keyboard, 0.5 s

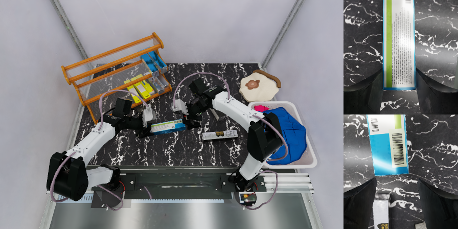R 65 818 433, -58 81 -9, -12 2 99, 65. L -110 823 399, 81 57 16, 18 1 -98, 45. Camera 941, -2 86 51, 100 2 0

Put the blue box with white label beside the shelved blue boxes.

R> d39 r43 w61 i4 e34 j8 L> x11
